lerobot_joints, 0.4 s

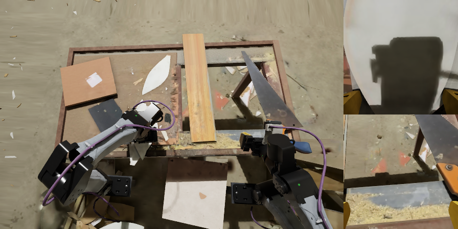R joints 20 33 30 -43 14 14, 210 -276 139, 71 0 -70, 0 -100 0, 93. L joints -37 90 50 -52 -5 -46, 199 179 32, 3 9 -100, 16 -98 -9, 78. Camera 32 38 898, 30 2 -95, 6 -100 0
{"right_j1.pos": 19.9, "right_j2.pos": 33.2, "right_j3.pos": 30.3, "right_j4.pos": -43.3, "right_j5.pos": 13.9, "right_j6.pos": 14.1, "right_grip.pos": 100, "left_j1.pos": -36.6, "left_j2.pos": 90.0, "left_j3.pos": 50.2, "left_j4.pos": -52.3, "left_j5.pos": -4.9, "left_j6.pos": -45.9, "left_grip.pos": 84}

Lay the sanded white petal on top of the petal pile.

{"right_j1.pos": 19.9, "right_j2.pos": 33.2, "right_j3.pos": 30.3, "right_j4.pos": -43.3, "right_j5.pos": 13.9, "right_j6.pos": 14.1, "right_grip.pos": 100, "left_j1.pos": -36.6, "left_j2.pos": 90.0, "left_j3.pos": 50.2, "left_j4.pos": -52.5, "left_j5.pos": -4.9, "left_j6.pos": -45.9, "left_grip.pos": 80}
